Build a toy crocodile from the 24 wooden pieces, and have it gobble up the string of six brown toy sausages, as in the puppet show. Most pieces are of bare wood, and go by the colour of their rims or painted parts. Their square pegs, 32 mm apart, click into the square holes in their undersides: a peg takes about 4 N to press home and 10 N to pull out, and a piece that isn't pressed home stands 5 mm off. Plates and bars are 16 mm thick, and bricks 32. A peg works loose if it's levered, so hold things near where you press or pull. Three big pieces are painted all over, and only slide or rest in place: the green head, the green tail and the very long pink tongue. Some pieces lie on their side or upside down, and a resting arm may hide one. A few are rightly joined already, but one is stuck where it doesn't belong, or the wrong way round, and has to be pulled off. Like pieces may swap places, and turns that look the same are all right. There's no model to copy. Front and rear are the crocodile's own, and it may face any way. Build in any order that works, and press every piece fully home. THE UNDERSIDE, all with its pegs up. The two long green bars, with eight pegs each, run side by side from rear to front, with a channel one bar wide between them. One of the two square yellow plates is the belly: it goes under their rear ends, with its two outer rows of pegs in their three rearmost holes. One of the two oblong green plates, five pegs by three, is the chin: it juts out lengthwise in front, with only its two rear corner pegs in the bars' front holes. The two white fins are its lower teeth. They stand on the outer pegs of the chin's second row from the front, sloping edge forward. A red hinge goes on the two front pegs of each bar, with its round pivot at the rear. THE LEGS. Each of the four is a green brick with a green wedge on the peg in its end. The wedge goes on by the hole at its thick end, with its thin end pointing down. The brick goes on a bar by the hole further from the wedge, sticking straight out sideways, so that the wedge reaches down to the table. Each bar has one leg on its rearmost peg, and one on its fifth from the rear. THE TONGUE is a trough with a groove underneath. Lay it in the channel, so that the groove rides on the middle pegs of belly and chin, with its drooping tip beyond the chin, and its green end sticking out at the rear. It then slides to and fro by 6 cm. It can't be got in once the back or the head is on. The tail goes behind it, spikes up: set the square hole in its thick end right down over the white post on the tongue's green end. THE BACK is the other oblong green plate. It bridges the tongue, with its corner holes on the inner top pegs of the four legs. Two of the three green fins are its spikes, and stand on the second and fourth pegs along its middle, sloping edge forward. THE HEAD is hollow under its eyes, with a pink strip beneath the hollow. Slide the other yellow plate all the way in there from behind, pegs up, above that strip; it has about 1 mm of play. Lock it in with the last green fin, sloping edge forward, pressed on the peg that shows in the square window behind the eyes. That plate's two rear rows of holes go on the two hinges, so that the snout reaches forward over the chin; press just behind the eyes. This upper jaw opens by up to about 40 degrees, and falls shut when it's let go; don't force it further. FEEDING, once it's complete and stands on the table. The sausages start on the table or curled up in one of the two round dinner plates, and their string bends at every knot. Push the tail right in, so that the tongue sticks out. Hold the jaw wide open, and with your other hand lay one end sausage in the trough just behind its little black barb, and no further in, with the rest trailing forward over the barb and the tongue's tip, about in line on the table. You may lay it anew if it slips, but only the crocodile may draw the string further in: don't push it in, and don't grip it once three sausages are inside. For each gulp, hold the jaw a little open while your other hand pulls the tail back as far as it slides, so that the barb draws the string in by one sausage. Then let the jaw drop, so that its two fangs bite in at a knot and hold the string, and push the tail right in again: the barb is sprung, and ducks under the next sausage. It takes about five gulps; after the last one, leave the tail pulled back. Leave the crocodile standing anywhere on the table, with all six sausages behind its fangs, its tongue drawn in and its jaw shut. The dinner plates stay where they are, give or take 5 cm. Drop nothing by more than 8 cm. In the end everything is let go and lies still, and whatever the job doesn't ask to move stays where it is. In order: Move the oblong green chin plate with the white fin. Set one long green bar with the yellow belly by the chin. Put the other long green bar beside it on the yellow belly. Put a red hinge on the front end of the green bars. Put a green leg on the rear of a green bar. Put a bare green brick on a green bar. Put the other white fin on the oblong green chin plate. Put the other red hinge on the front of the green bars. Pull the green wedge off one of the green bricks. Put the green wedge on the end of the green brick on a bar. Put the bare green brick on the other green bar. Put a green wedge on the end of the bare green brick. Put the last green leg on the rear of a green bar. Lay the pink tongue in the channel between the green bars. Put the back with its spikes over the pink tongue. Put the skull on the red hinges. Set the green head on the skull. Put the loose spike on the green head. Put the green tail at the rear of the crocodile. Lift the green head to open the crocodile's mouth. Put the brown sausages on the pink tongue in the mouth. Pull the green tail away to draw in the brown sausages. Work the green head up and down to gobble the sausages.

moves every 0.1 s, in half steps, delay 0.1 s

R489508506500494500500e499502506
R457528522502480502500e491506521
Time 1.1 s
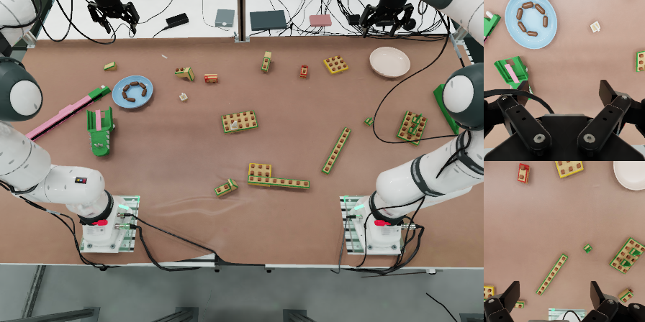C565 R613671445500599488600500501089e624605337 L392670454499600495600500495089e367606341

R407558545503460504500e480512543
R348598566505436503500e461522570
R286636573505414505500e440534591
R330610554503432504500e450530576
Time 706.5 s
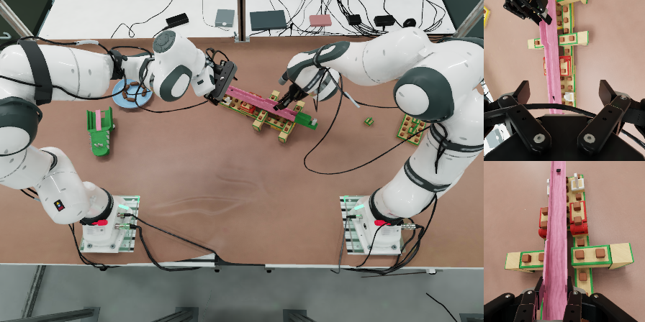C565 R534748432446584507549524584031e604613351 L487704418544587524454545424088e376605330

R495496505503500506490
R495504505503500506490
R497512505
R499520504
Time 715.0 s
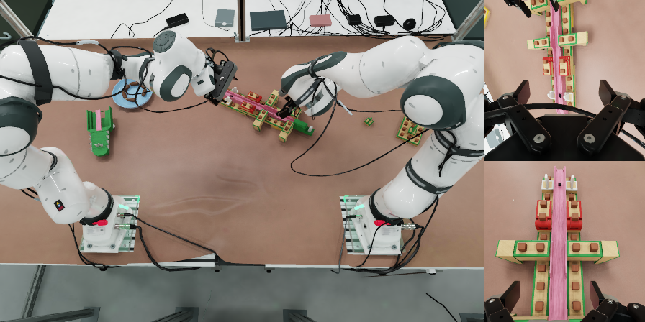C565 R538747430456585527550498587088e603611346 L487704418544587524454545424088e376605330

hold
R503500504500502500500e500500500
R510498515498506502500e505500503
R523496531495510505500e509500509
R540494551489516508500e518502516
R558492568483522510500e525502523
R576492580478526513500e534502525
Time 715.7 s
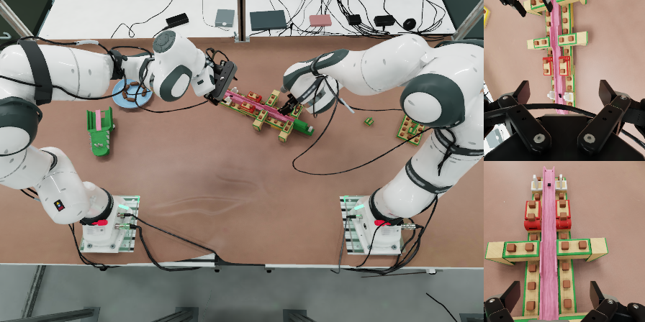C565 R542746436456585528556501583088e605611348 L487704418544587524454545424088e376605330

R599494587474532514500e540502529
R622494588472536514500e545502530
R645498582467540513500e551504529
R668500573463544509500e557504528
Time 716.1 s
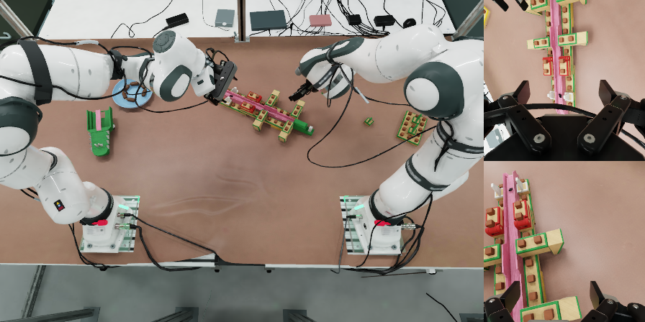C565 R560745450456586526570514570088e612611352 L487704418544587524454545424088e376605330

R692504558458548506500e562504525
R714506540456552502500e566504523
R731510518453554499500e567504517
R746512493451558497500e568504512
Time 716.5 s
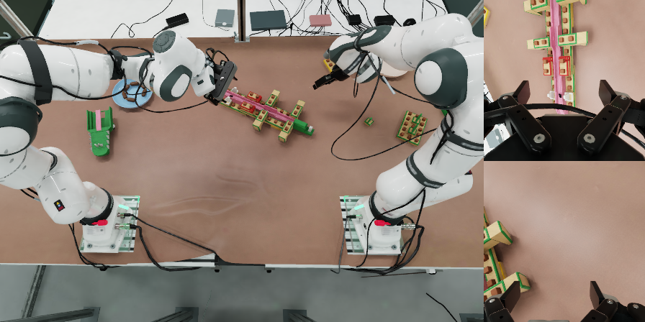C565 R593746459462590520586526544088e621612355 L487704418544587524454545424088e376605330

R754514468449560493500e570504508
R759514443448562489500e569504502
R757510419447564485500e566504499
R748508400447564483500e564504493
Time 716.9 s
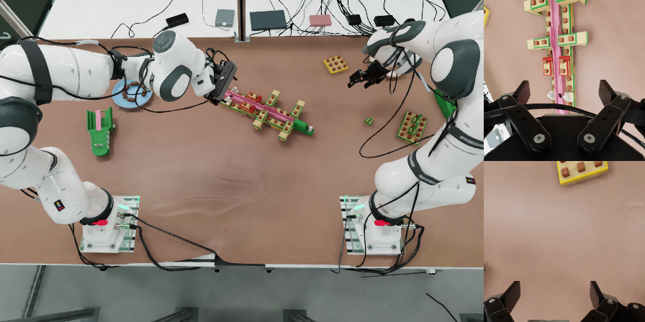C565 R635748453473596507596527507088e632612356 L487704418544587524454545423088e376605330

R734504384449562483500e559504490
R714498375451560483500e553504488
R690496372455556482500e547504487
R662492376459550484500e540502486
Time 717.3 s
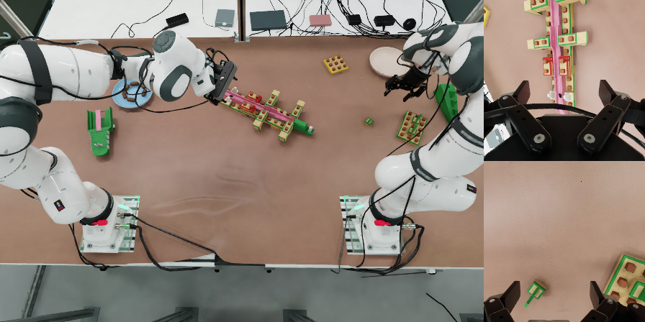C565 R672749435482598491594515470088e641613354 L487704418544587524454545423088e376605330

R630490389466540485500e533502487
R596490408472532488500e523502491
R559490435479522491500e513500494
R527492460485512496500e506500497
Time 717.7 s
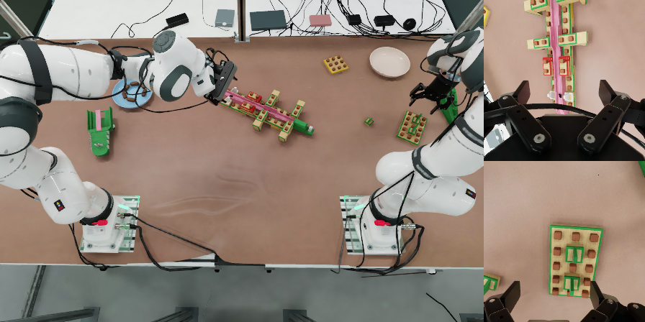C565 R690749422487597482587503451088e646613352 L487704418544587524454545423088e376605330

R507492477490504499500
R498492484492502499500
R498494484492500499500
R498494484492500499500
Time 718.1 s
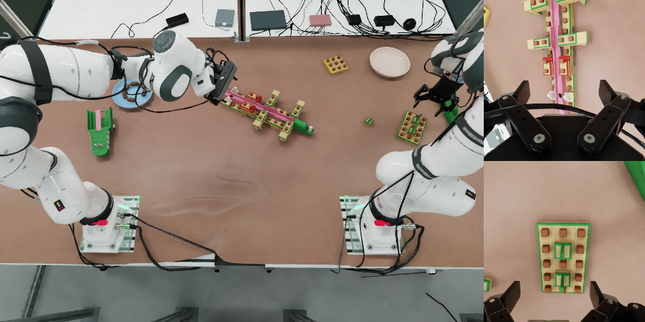C565 R691748421487597481586502449088e647613352 L487704418544587524454545423088e376605330

R498494484492500501500
R498494488494500501500
R499494494
R500496498
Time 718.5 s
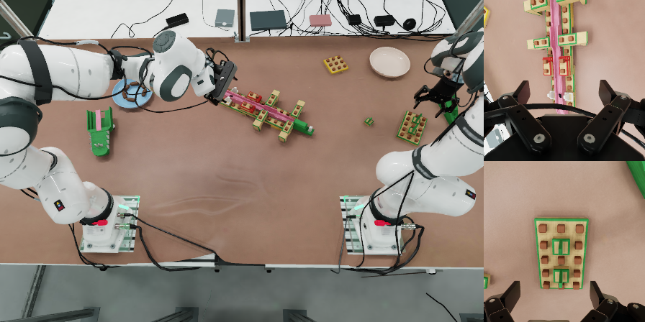C565 R691748419487597478586500449088e647613352 L487704418544587524454545423088e376605330

hold
hold
hold
hold
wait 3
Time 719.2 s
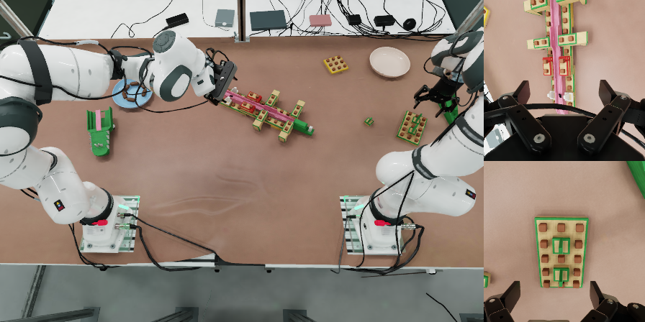C565 R691748419487597478586500450088e647613352 L487704418544587524454545423088e376605330

R502522498
R503544495
R503564495
R506578497
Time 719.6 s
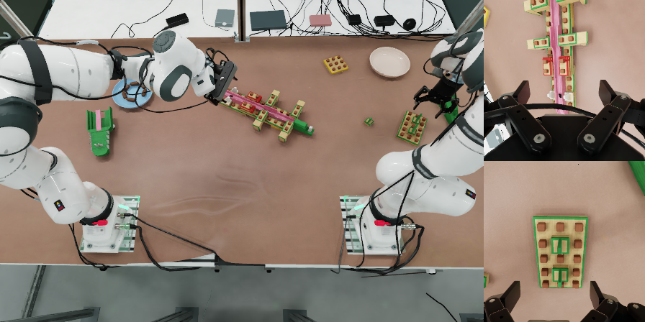C565 R691750418486596477586500449088e648614354 L487704418544587524454545423088e376605330

R501582496
R499580492
R496574488
R494568487
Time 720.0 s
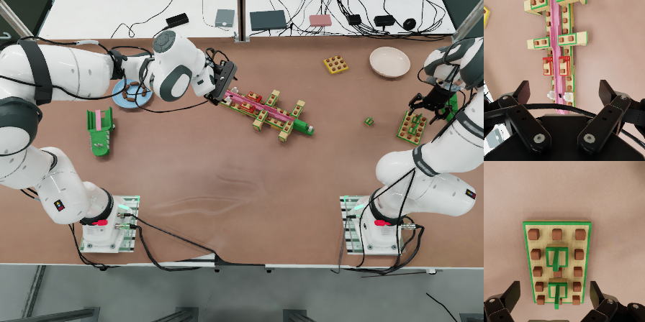C565 R691762417486596476586500449088e650618359 L487704418544587524454545423088e376605330

R494556489
R495546491
R497528494
R497516496
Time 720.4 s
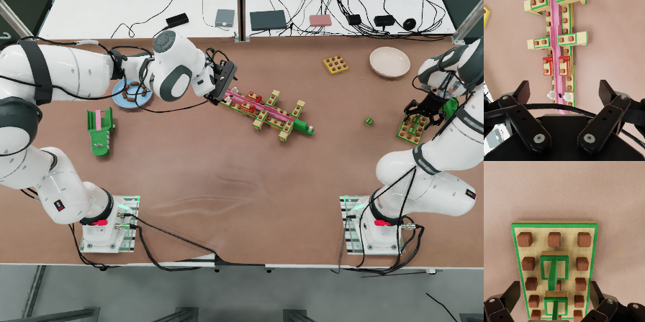C565 R690769416486596476586500449088e652620361 L487704418544587524454545423088e376605330

R500508498
R500504500
R500504500
R500504498
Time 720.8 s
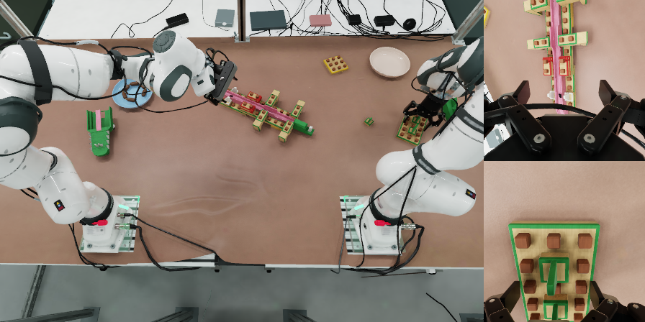C565 R690770416486596476586500449088e652621362 L487704418544587524454545423088e376605330

R497504496504500499460
R497502496502500500460
R497498496502500500460
R497500496500500500460
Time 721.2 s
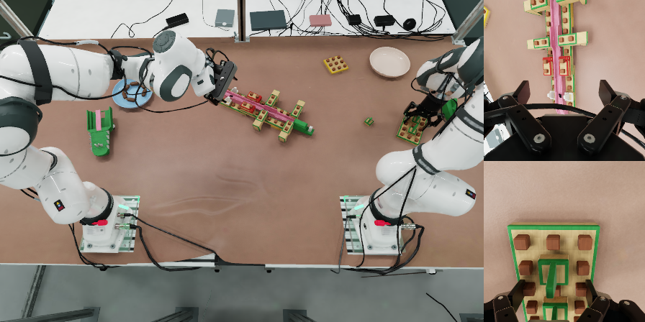C565 R690770416487597477586500449078e652621362 L487704418544587524454545423088e376605330

R497498496500500500460
R500498498500500500460
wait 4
R500488498
R500478498
R500448498
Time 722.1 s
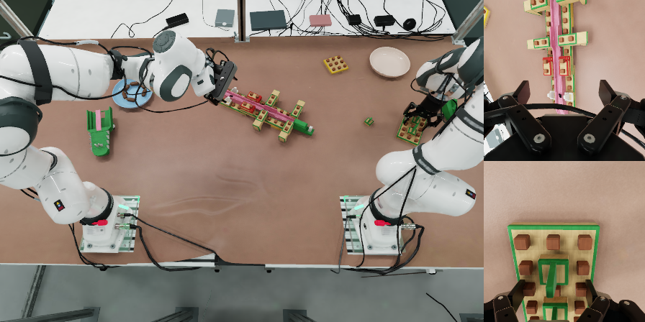C565 R690770415487597477586500449078e652620361 L487704418544587524454545423088e376605330

R500416500
R500384500
R500364498
R500356498
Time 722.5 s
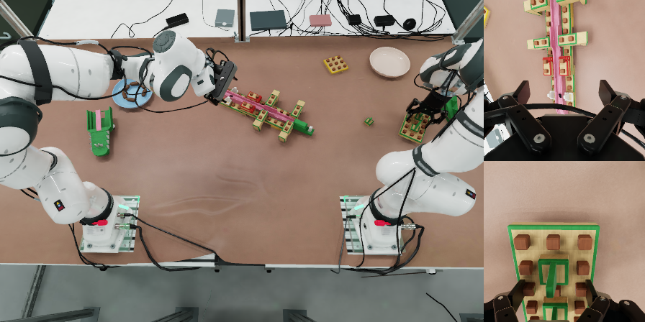C565 R690759416487597478586500449078e649616356 L487704418544587524454545423088e376605330

R499358496
R502398498
R502438498
R504472499
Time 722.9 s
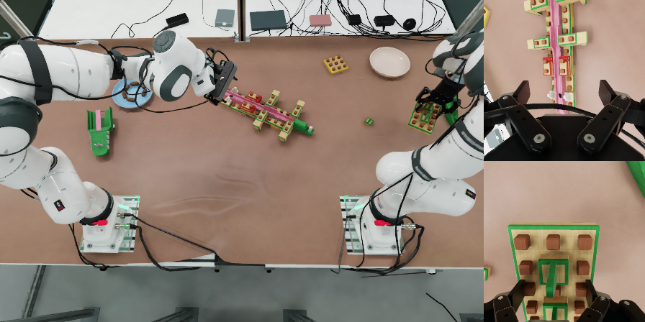C565 R690743416487597479586500449078e644611348 L487704418544587524454545423088e376605330

R504492499
R504496499
R504494501
R505494503
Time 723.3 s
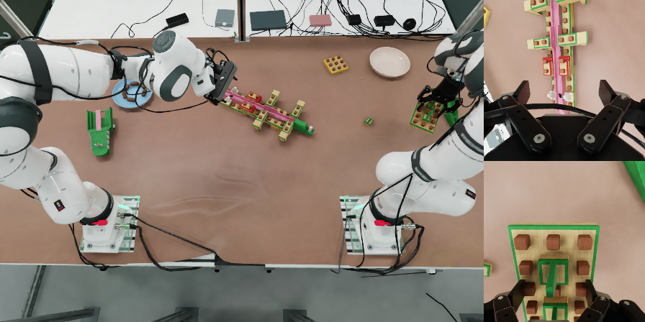C565 R689742415487597478586500449078e643610346 L487704418544587524454545423088e376605330

R505494507
R505494507
R505498507
R503500506
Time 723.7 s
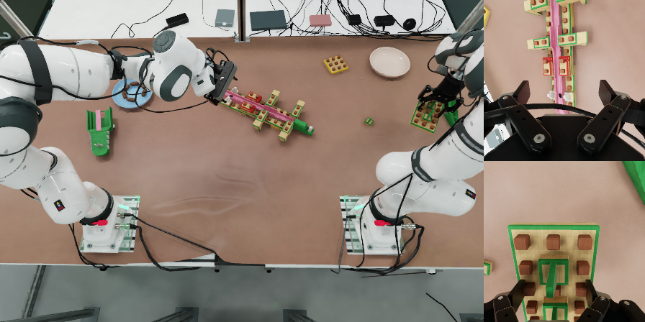C565 R690741415487597478586500449078e643610347 L487704418544587524454545423088e376605330

R503504504
R500506502
R500506502
hold
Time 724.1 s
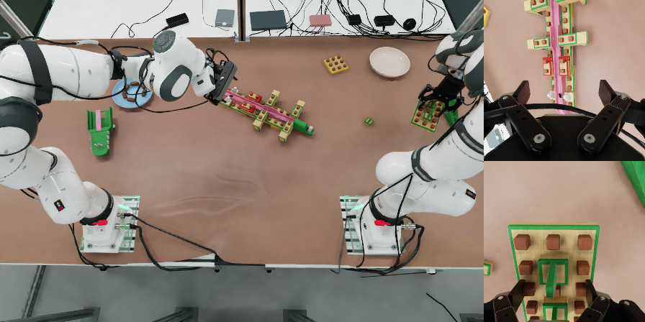C565 R690741415487597477586500449078e644610347 L487704418544587524454545423088e376605330

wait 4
R496498503e498500498
R489498508500504500490e496500501
R476500518502508500490e494500503
R460502530502512498490e491500505
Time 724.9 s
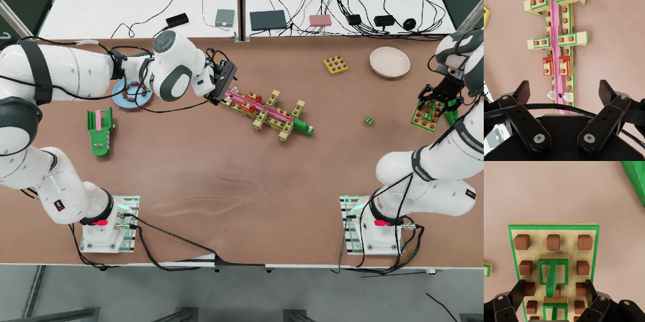C565 R690742416487597477586499448078e643611348 L487704418544587524454545423088e376605330

R442504545504516497490e487500508
R424504559506522497490e483500510
R407506572508528497490e480502513
R392508578508532499490e476502516
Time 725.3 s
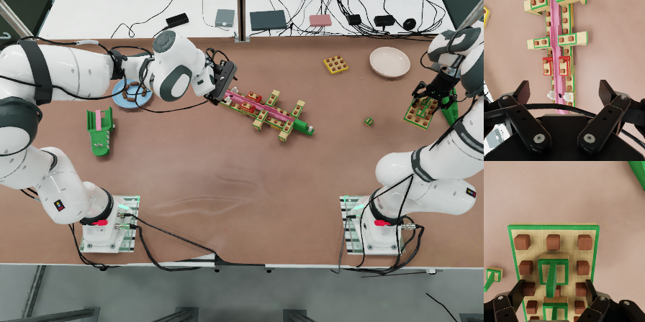C565 R682742422489597478581496441078e641611349 L487704418544587524454545423088e376605330

R378510582510536499490e474502516
R366512584510540501490e472502518
R356512581508544501490e470504518
R345512577508546503490e468504517
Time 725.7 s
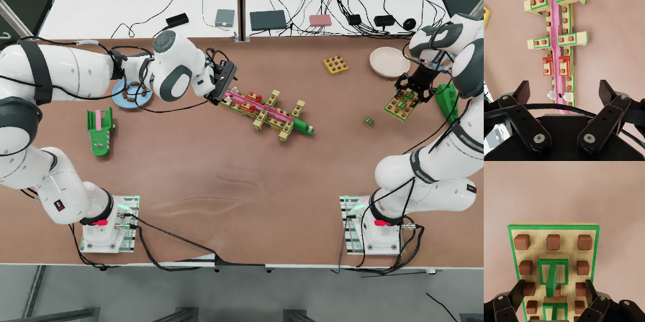C565 R664742433489598482569495428078e637611351 L487704418544587524454545423088e376605330

R334512572507550503490e466504517
R326510567507552503490e462502516
R319510560505554505490e460502514
R313508551505556505490e459502510
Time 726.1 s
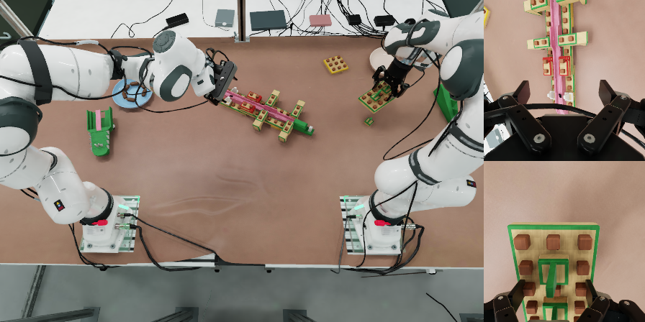C565 R640743442486598486550495413078e632611354 L487704418544587524454545423088e376605330

R312506541503556508490e459502508
R310506529501558508490e456502506
R311506519499558508490e456502504
R311506507497558510490e456502502
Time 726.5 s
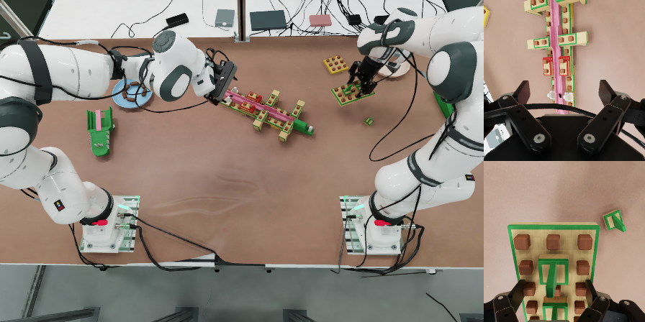C565 R611743448482598490525494403078e625612355 L487704418544587524454545423088e376605330

R314504498495556511490e458502500
R318504487493556511490e457502496
R325504480492556511490e459500494
R333502473491554509490e460500491
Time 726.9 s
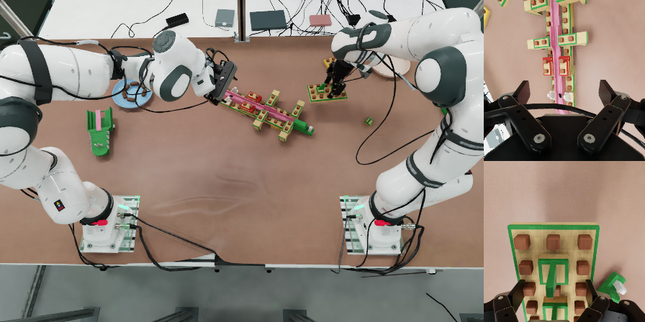C565 R583743446477597491499490400078e618612355 L487704418544587524454545423088e376605330

R344502468491552509490e462500491
R354502464491550509490e464500489
R365502461491548509490e468500488
R379502459491544509490e470500488
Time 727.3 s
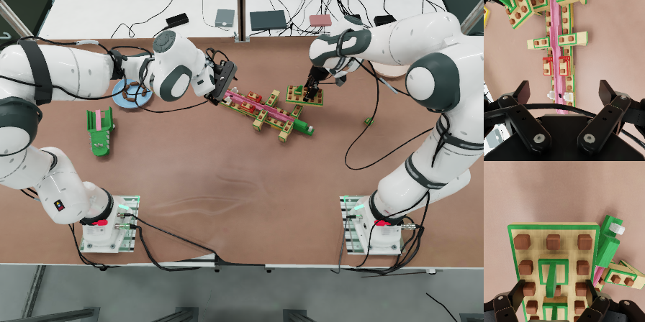C565 R560743441473596491476484404078e612613354 L487704418544587524454545423088e376605330

R393502459491540509490e474500488
R408502461491538509490e476500487
R420502465491534507490e480498489
R437502471493530507490e484498490
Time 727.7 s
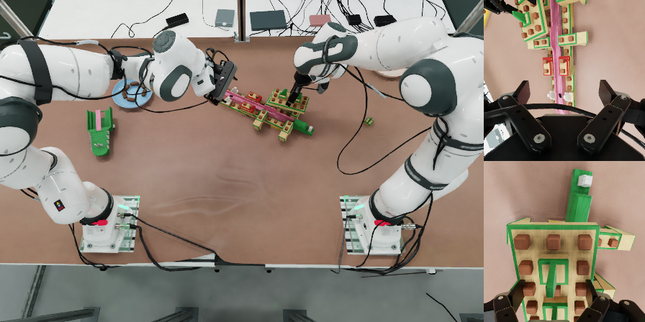C565 R544743435470595490461479410078e608613353 L487704418544587524454545423088e376605330

R452502478495524507490e489498492
R468502486499518506490e493498493
R483502492501514506490e497498494
R490502497501512506490
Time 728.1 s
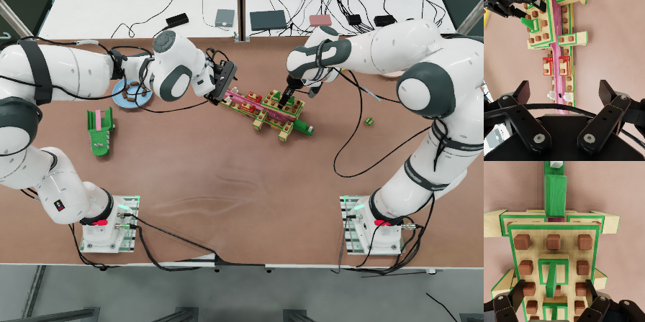C565 R539743432469595490456476414078e607613352 L487704418544587524454545423088e376605330

R494502499501510506490
R494502499501508506490
R494502499501508506490
R494502499501508506490
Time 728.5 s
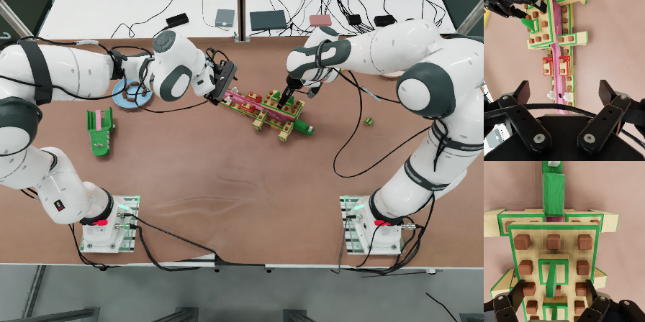C565 R538743432468594490454476414078e606613352 L487704418544587524454545423088e376605330

R495502497503506504490
R497502496
R497500496
R499496496
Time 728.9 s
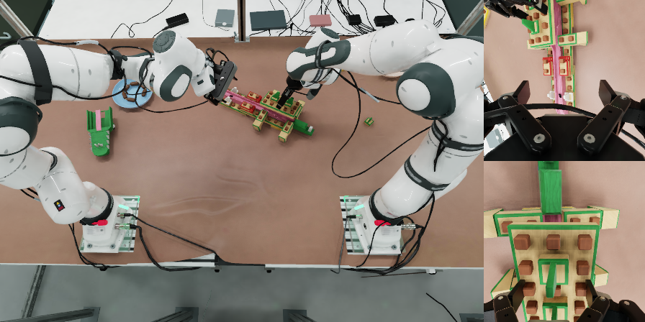C565 R538744432467594492452476416078e606613352 L487704418544587524454545423088e376605330

R500496498
R500494498
R502494498
R502494498
R502494498
R502496500
R502496498
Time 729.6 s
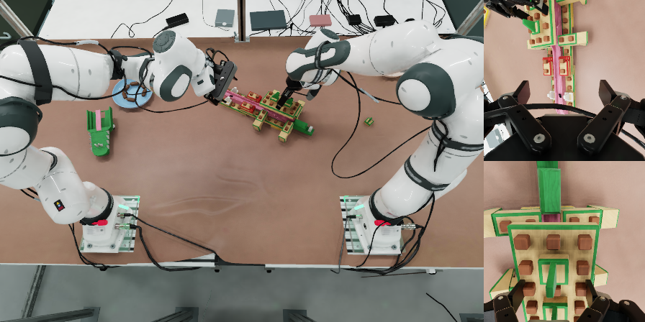C565 R538744432467594492452476415078e606613352 L487704418544587524454545423088e376605330

R502498498
hold
hold
hold
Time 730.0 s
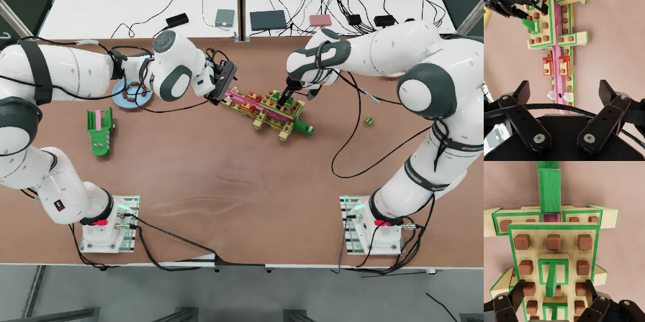C565 R538743432467594492453476415078e606613352 L487704418544587524454545423088e376605330

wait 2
R502514502
R502526502
R502534502
R503538504
R499534508
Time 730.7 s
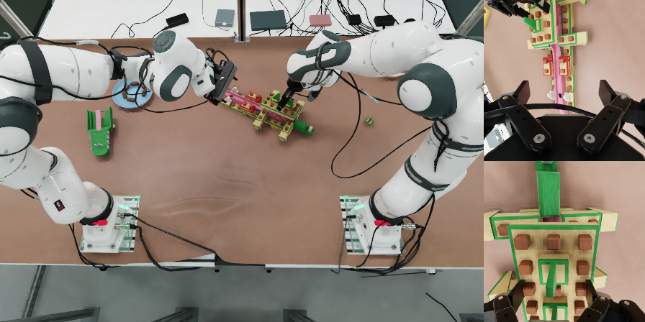C565 R539745431466594492453476415078e606613352 L487704418544587524454545423088e376605330

R495528511
R495528511
R495528509
R495532509
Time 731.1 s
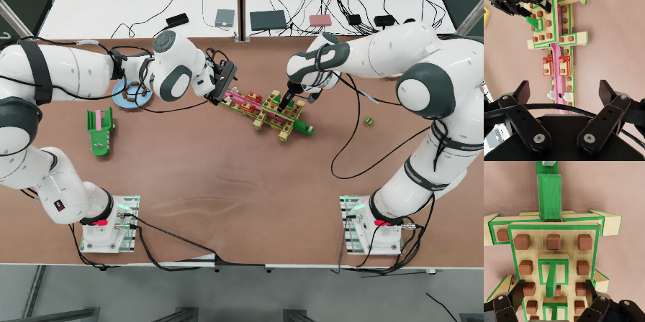C565 R539747430466594492453476415078e606613353 L487704418544587524454545423088e376605330

R497534507
R495530507
R493526507
R495522507498500498490
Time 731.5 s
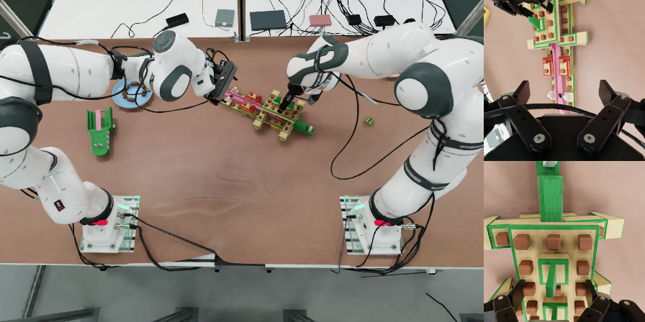C565 R540749430467594492453476415078e606614353 L487704418544587524454545423088e376605330

R495520507
R497518507
R499516506
R501516504
R503516504
R506516501
R508516501
R510516499
R512516498
R510516497
R507516495
R505516493
R503516492
R501516490
R496516488
R494516489
R492516487
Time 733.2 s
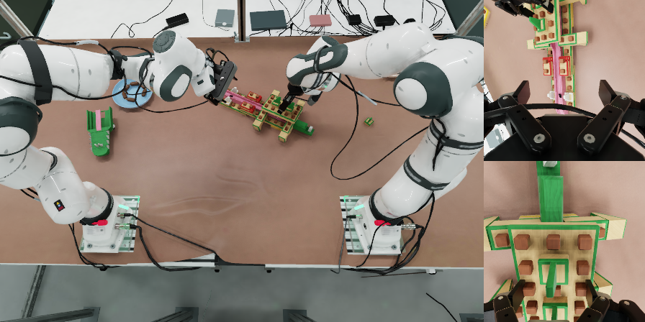C565 R540749430467594492453476415078e605614354 L487704418544587524454545424088e376605330

R490516485
R488518484
R490518483
R492518483
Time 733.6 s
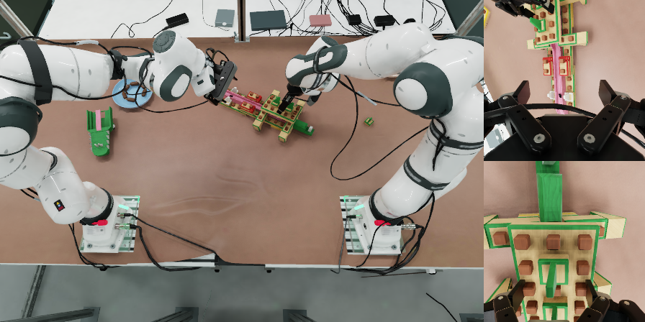C565 R539749430466594493453477415078e605614353 L487704418544587524454545424088e376605330

R494518485
R496518484
R496518484
R496518484
R496518484
R498518484
R498518486
R498518486
R499510490496502503490
R501502494499502506490
R504494497501502508490
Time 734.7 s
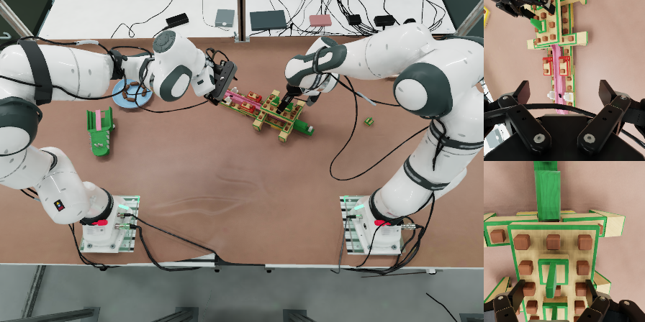C565 R538749430465593493453476415078e605614353 L487704418544587524454545424088e376605330

R508486501503502510490
R512478502506502513490
R517472506508502517490
R523470505514502524490
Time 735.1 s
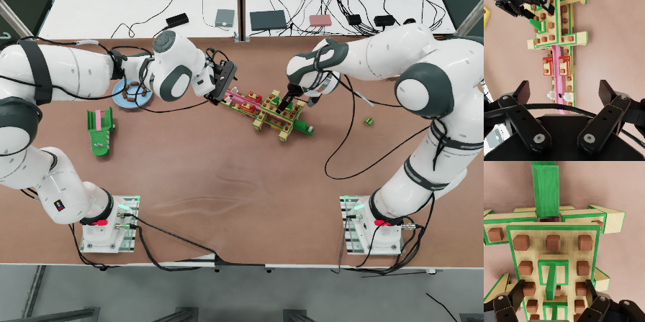C565 R538748430459591496453475415078e606613353 L487704418544587524454545424088e376605330

R527470506518504530490
R525476505513502522490
R522480501508500511490
R510486501
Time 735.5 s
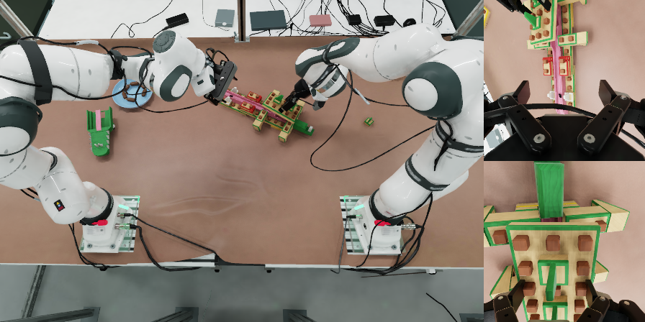C565 R541747431449586502455475415078e609612351 L487704418544587524454545424088e376605330

R500488502
R498492502
R502496502
R502500502
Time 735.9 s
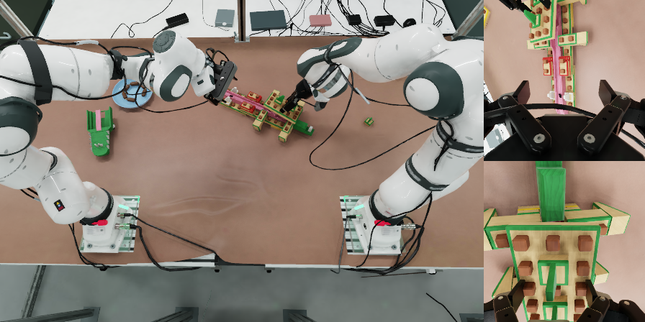C565 R541747431448586502455475415078e609612351 L487704418544587524454545424088e376605330

R504504499
R504504499
R504504499
R502504500
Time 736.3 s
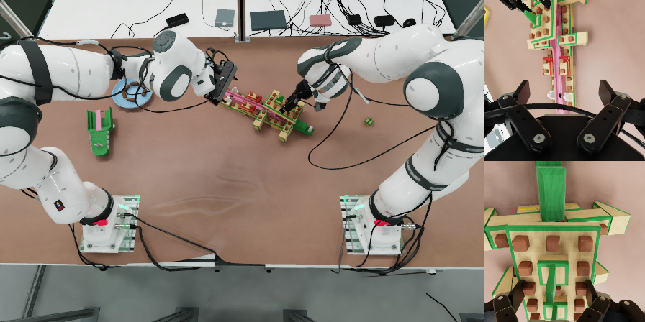C565 R541747430448585503455475414078e609612351 L487704418544587524454545424088e376605330

R500504498
R498504498
R494506499
R492506497
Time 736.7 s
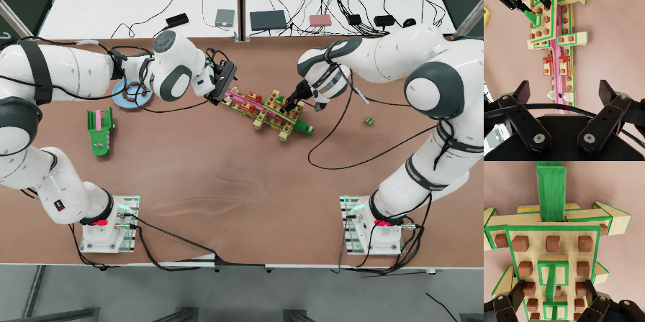C565 R541747430448585503455475414078e609612351 L487704418544587524454545424088e376605330

R490506497
R487504496
R485504496
R481504495
